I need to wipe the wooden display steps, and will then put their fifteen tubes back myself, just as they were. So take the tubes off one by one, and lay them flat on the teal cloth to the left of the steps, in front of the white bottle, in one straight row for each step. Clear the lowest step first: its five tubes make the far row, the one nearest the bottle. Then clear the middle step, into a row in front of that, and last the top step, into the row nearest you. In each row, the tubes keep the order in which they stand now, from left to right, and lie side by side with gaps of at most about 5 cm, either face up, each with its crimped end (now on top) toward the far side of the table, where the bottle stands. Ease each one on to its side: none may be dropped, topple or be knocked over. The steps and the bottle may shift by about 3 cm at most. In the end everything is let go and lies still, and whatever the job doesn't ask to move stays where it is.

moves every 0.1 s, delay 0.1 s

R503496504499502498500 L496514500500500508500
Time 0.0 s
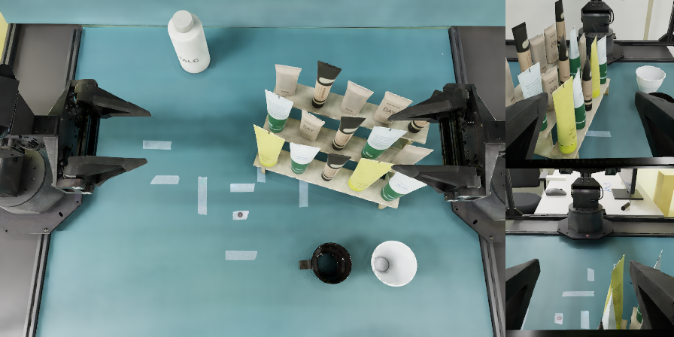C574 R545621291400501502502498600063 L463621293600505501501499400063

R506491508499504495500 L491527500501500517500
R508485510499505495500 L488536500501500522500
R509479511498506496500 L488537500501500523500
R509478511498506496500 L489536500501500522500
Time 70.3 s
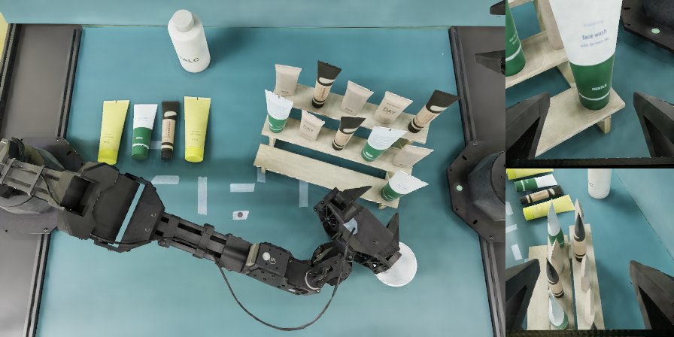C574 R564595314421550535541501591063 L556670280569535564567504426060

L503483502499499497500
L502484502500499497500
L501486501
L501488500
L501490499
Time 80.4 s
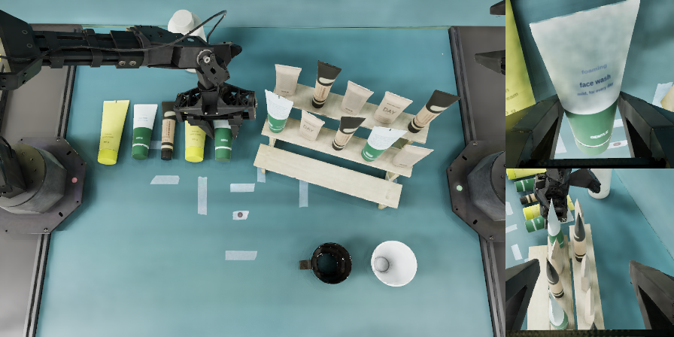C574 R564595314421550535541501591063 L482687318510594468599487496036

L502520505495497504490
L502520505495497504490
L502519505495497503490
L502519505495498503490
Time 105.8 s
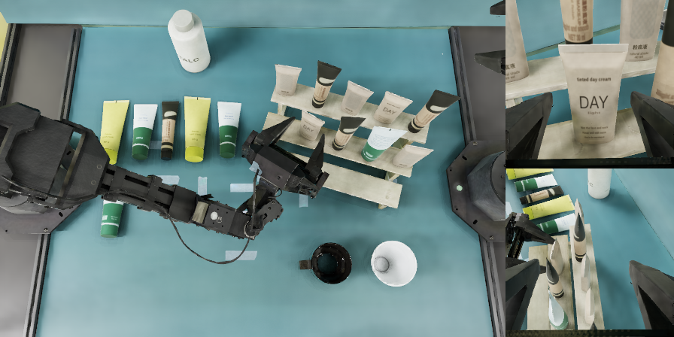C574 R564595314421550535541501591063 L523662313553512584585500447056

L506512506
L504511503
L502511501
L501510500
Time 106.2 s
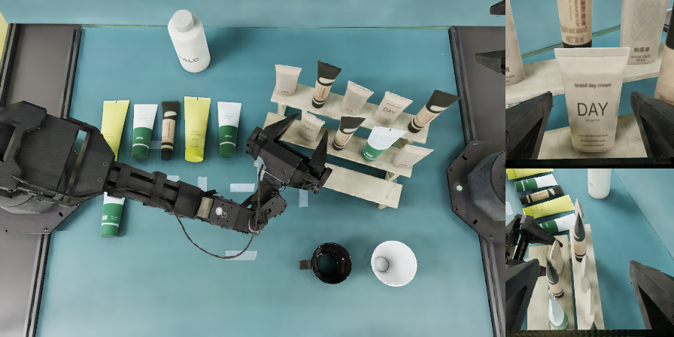C574 R564595314421550535541501591063 L525662315553512584585500447056

L501510499
L501510499
L500507499
L500504499
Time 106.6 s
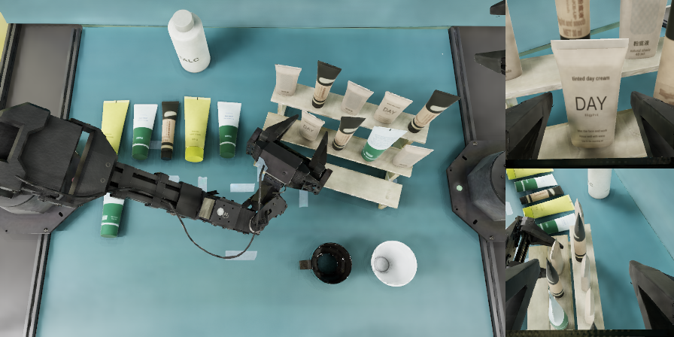C574 R564595314421550535541501591063 L525664315553513584584501447056

hold
hold
hold
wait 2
L500500500500499499467
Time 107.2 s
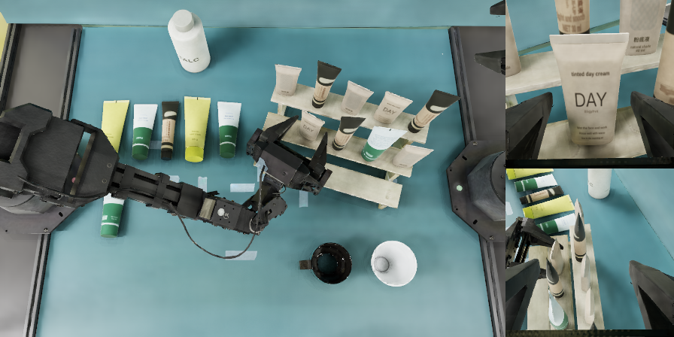C574 R564595314421550535541501591063 L525665315553513584584501447056

L500500500500499499467
L500500499500500500480
L499500500500500500489
L499501500500500500490
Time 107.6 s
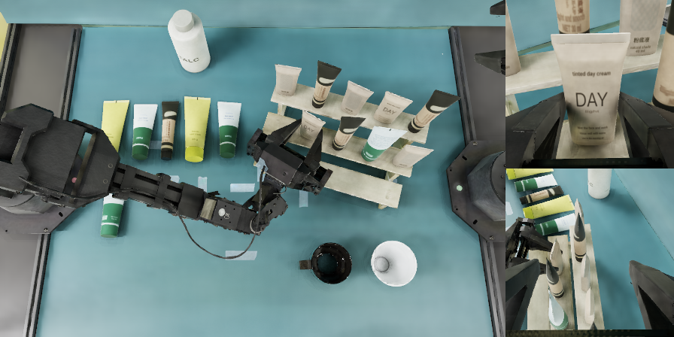C574 R564595314421550535541501591063 L525665315553513584585501447034

L499500500500500500490
hold
L498489498
L496476495
L496477496
L498482496
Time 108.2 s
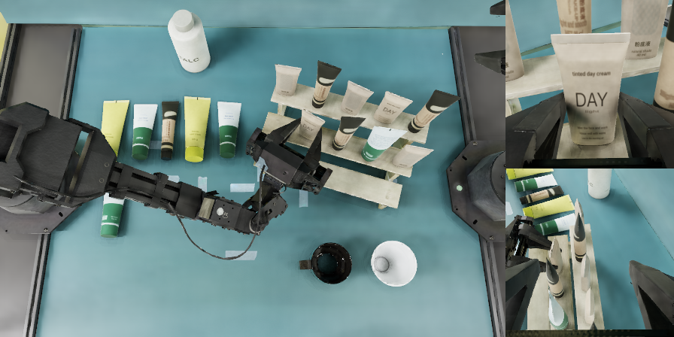C574 R564595314421550535541501591063 L524662314552513584585501447033

L499491498
L499493500
L499493500
L499493500
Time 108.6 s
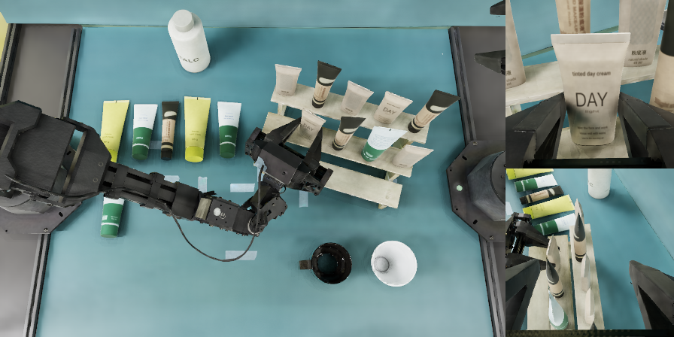C574 R564595314421550535541501591063 L524661314552513584585501447033

L499494500
L499496499
L499498499
hold
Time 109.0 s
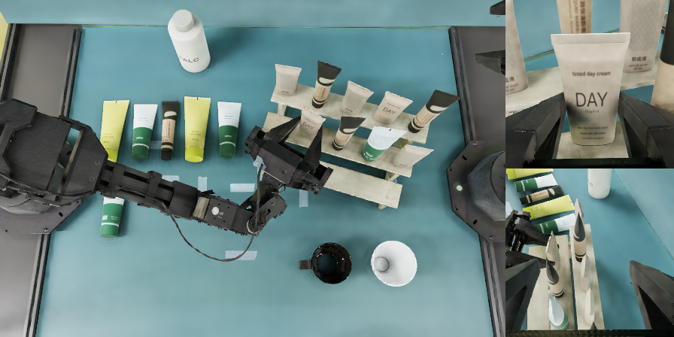C574 R564595314421550535541501591063 L524659314552513584585501447033

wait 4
L489500491495499501490
L478501483490497503490
L470503477485496504490
L466507477482496505490
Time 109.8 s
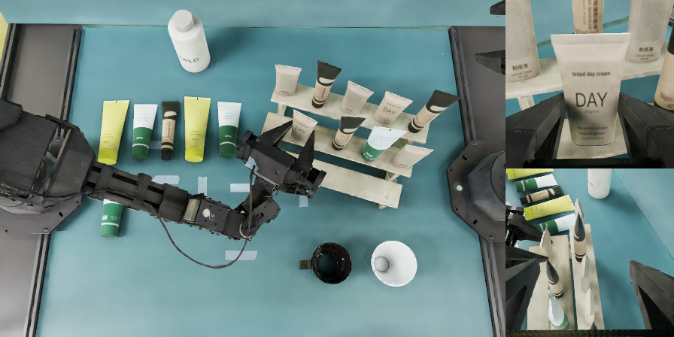C574 R564595314421550535541501591063 L518659309549522584586498450033

L476507487487497504490
L475509490487496504490
L470512488484495505490
L477509491487496504490
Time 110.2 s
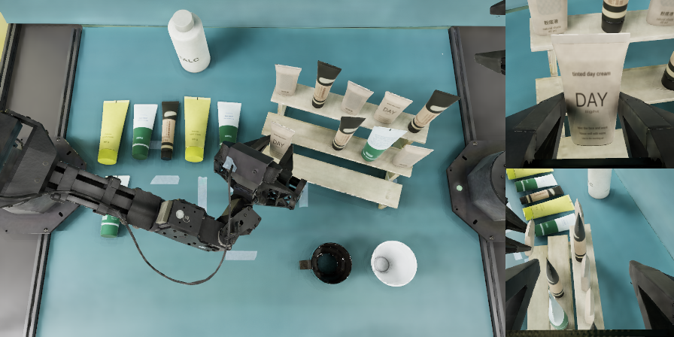C574 R564595314421550535541501591063 L509660305544537581589494455033

L476510488486497504490
L470514487484496505490
L477511490488497504490
L475512489487497505490
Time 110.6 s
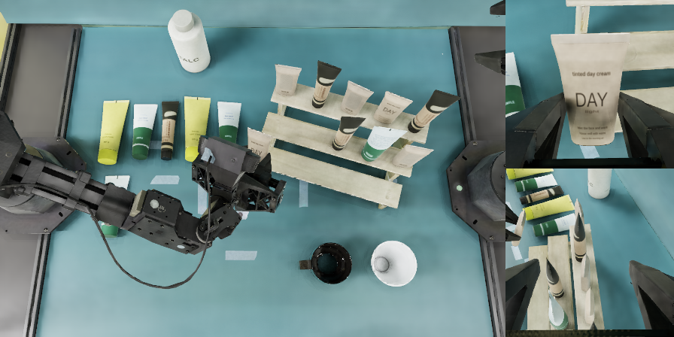C574 R564595314421550535541501591063 L498663301538555575592489461033

L469515487484496506490
L477513490488497504490
L476513490487497504490
L469517488483496506490
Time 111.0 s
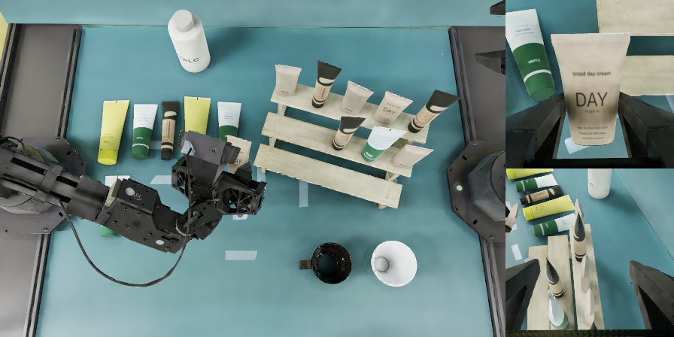C574 R564595314421550535541501591063 L490665298533566567593488466033

L477513491487497505490
L475514491487496505490
L469517490484495506490
L477515492488496505490
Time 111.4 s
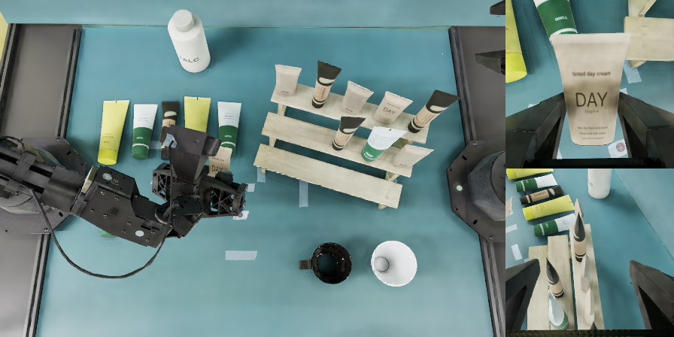C574 R564595314421550535541501591063 L481668293527579555595487472033

L475516493487495505490
L469519491484495506490
L477516494487496505490
L475517494487495505490
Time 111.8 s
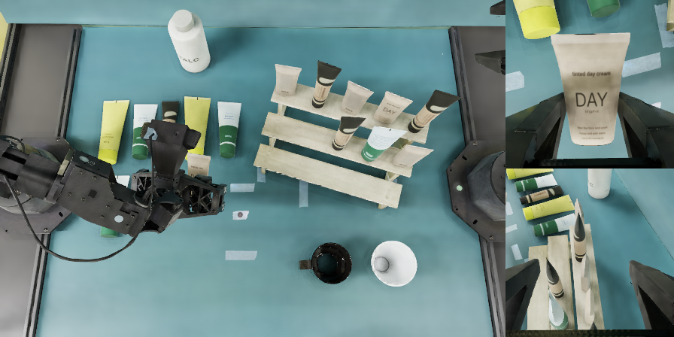C574 R564595314421550535541501591063 L471671290521588542597487478033

L469519491484494506490
L476517493488495506490
L475518493487495506490
L470521491484495507490
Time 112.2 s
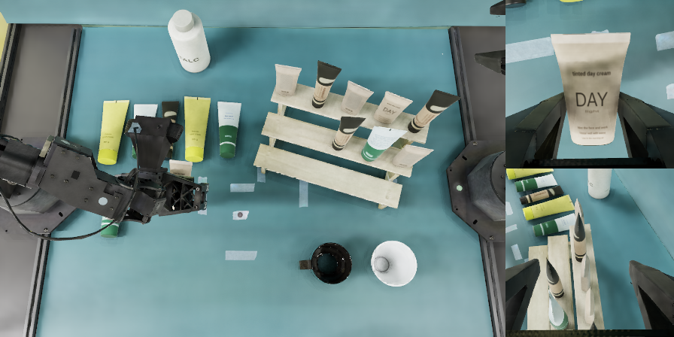C574 R564595314421550535541501591063 L462675287515595528598489484033

L478517494487495505490
L476519494486494505490
L470522491484494506490
L477519493488494506490
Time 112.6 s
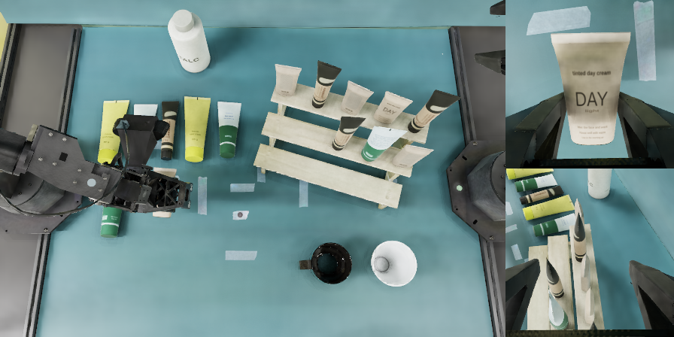C574 R564595314421550535541501591063 L453679284510599511599492489033

L479520493488494506490
L478522493487495506490
L478522494487494506490
L486517497491494505490
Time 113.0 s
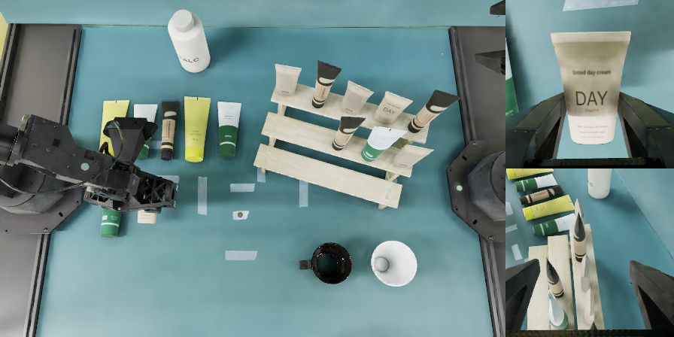C574 R564595314421550535541501591063 L445684282505600496600495494033

L491517498495496504490
L494519499496497503490
L493521499496497504490
L494519500497496504490
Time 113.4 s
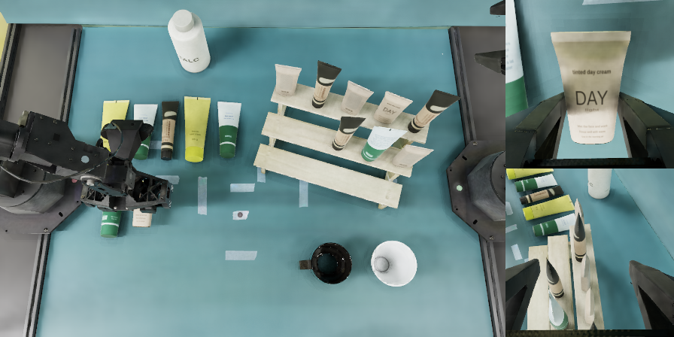C574 R564595314421550535541501591063 L442688280504599488600496496033

L494518500498496504490
L494517500498497504490
L494517500498497504490
L494517501498497504490
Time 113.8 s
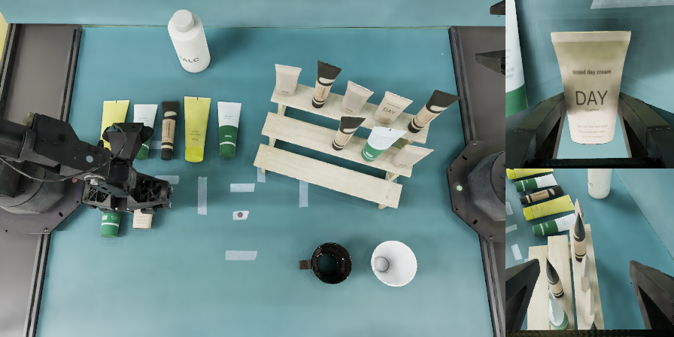C574 R564595314421550535541501591063 L442691280503599486600496497033

L494515501498497504490
L495512501499498504490
L495510501499498504490
L496509502500498504490
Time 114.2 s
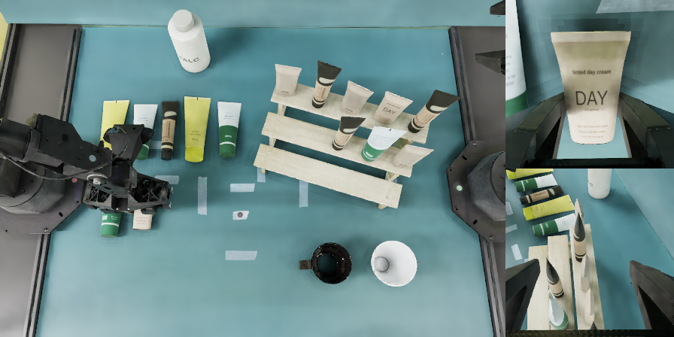C574 R564595314421550535541501591063 L441693280503599485600497498033

L496509502500497504490
L496509501500497504490
L498506501500498502490
L498504501
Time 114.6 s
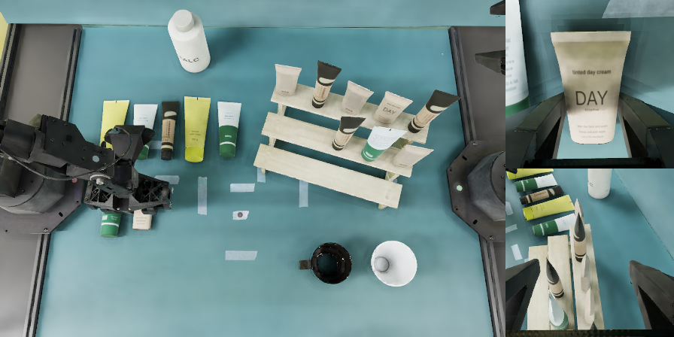C574 R564595314421550535541501591063 L440694280501599485600499499033

L499502501
hold
hold
L499501500500500501509
L499500500
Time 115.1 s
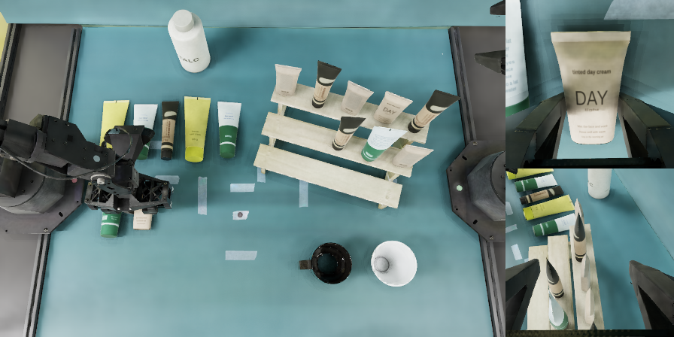C574 R564595314421550535541501591063 L440694280501599485600499500033

L499500500500500501517
L499500500500501501517
L499500500500501501511
hold
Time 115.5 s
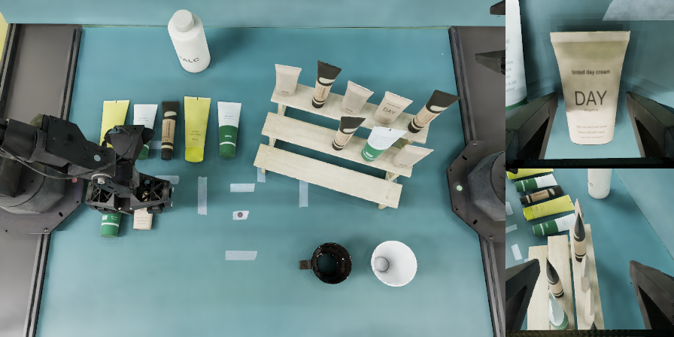C574 R564595314421550535541501591063 L441694280501599484600499500049

hold
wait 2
L502493500
L506486501
L512470503505501498500
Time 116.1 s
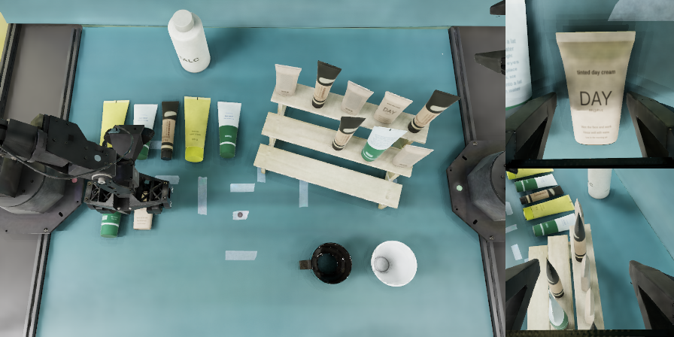C574 R564595314421550535541501591063 L440694280498599485600502500050

L518457505509501496500
L528460504514503495500
L536468503517504495500
L533477501514505496500
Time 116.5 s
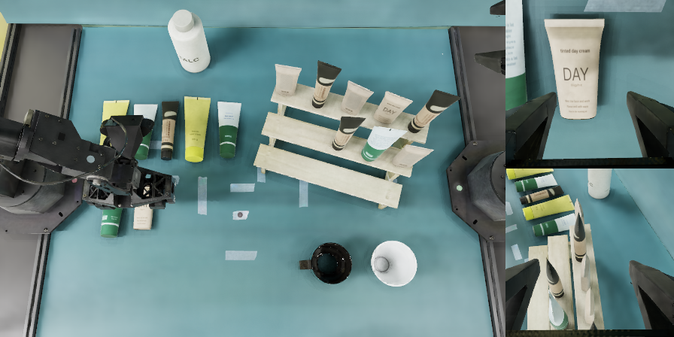C574 R564595314421550535541501591063 L445683283499600497600501501050

L535480501514505496500
L539480503516504496500
L534482501514504496500
L536482501514504496500
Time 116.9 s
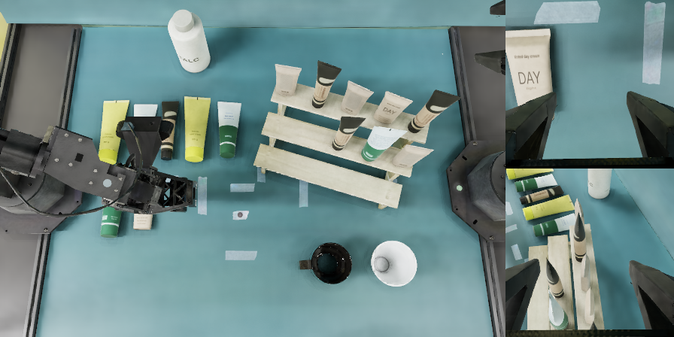C574 R564595314421550535541501591063 L456678284502599515600499497050

L540481502516504496500
L535483501514503496500
L536482500515504495496
L540481501516504495500
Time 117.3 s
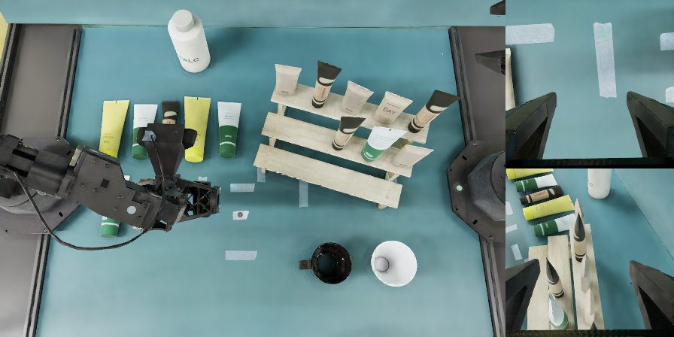C574 R564595314421550535541501591063 L467674285504595532600498494050

L536482500514504495500
L537481500514503495500
L540479502516503495500
L535480501514503495500
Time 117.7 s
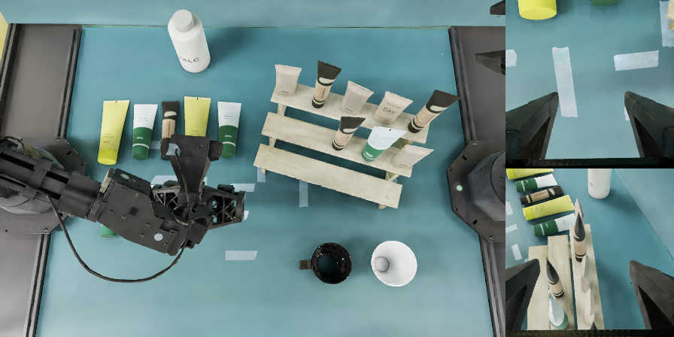C574 R564595314421550535541501591063 L479671286507587549600497491047

L536480500514503495500
L541478500516504495500
L535480500514503495500
L536478500514503495500
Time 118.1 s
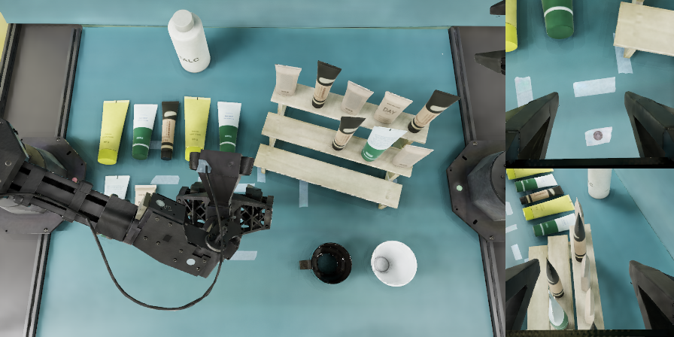C574 R564595314421550535541501591063 L491668288510575566599498487047

L540477501516504494500
L535478501514503495500
L536477500514504495500
L540475501516504494500
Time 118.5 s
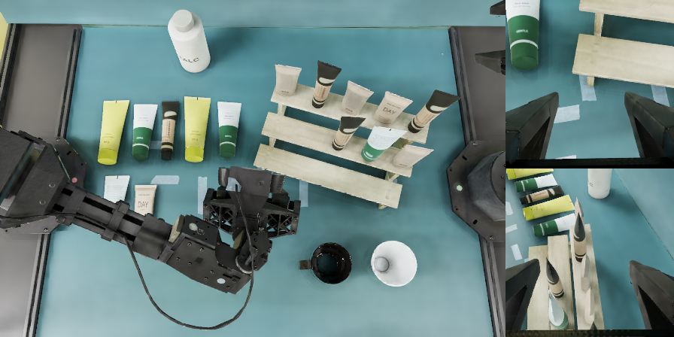C574 R564595314421550535541501591063 L501666289513564576599498485047

L534477500514503495500
L535475501515503494500
L539474501516504494500
L534474501514503494500
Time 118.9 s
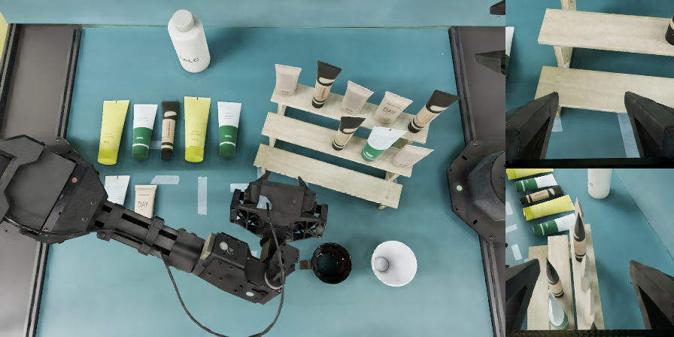C574 R564595314421550535541501591063 L513664291517548586598500481047

L535474502514503494500
L537473505515503494500
L533474506514502494500
L528474509513502493500
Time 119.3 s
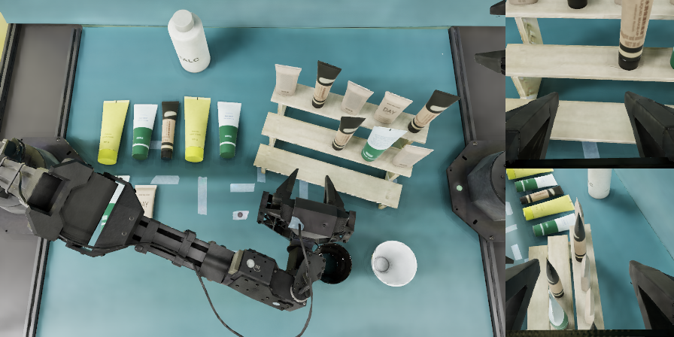C574 R564595314421550535541501591063 L525662291521532593597502477047

L523475510512502493500
L520476508510502494500
L517476507509501494500
L513476505506501494500
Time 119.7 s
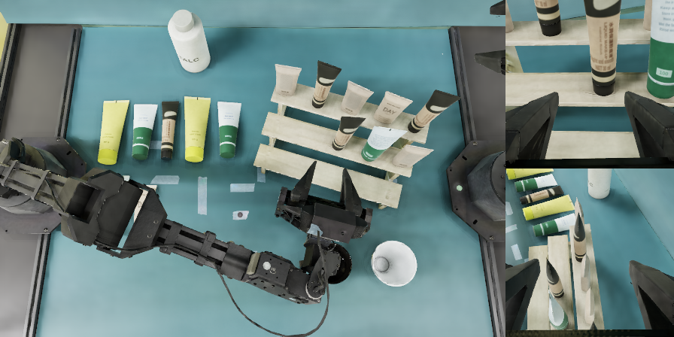C574 R564595314421550535541501591063 L532662294524518596597504475047

L509477506503500495500
L506477506501500495500
L505479507501500495500
L505479507500501495500
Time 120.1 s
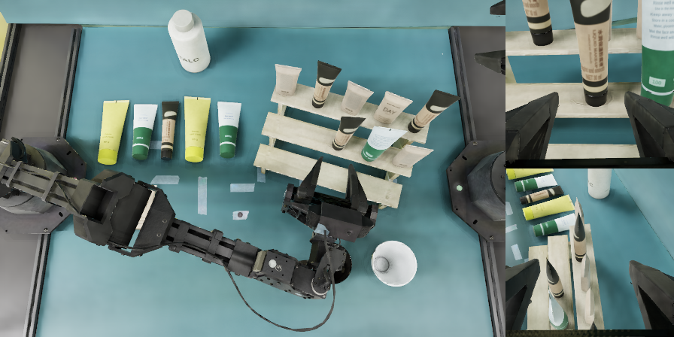C574 R564595314421550535541501591063 L534662297524514596597504476047

L504480507500501495500
L504480505500500495500
L502478503500500495500
L502477501500500495500
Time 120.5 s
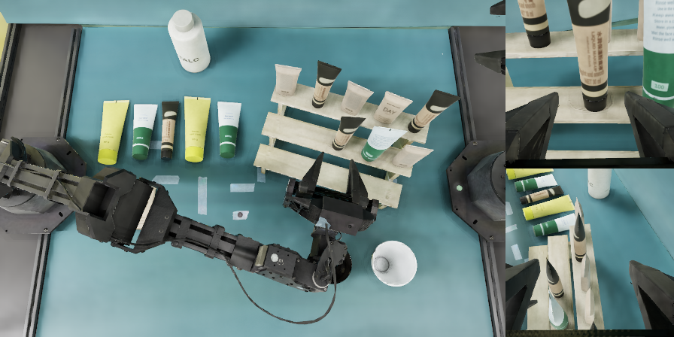C574 R564595314421550535541501591063 L535663299524514596597504475047

L502477500500500495500
L502476499500501495500
L502476499500501495500
L502478499500500496500
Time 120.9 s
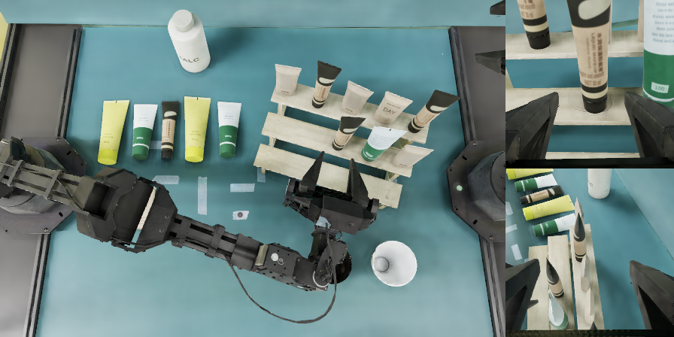C574 R564595314421550535541501591063 L535662299524513596597504475047

L501481499500500496500
L501487499
L500491500
L500497499
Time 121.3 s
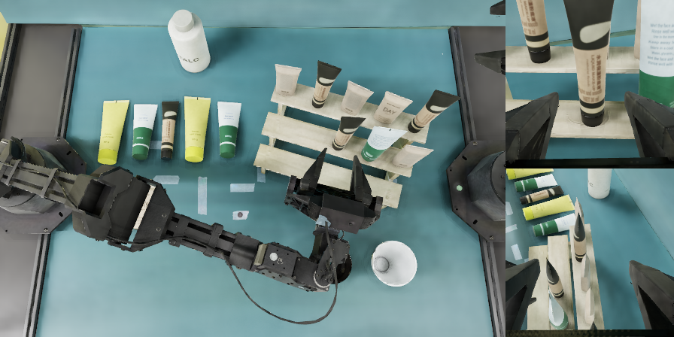C574 R564595314421550535541501591063 L536658299525512596597501475047

hold
hold
hold
L501505509499500501500
L502509516
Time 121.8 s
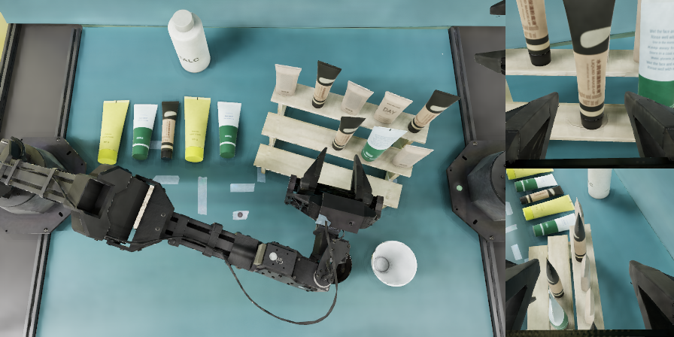C574 R564595314421550535541501591063 L536657299525512596597500475047

L502510518499499501500
L502510520
L502509515
L502509512
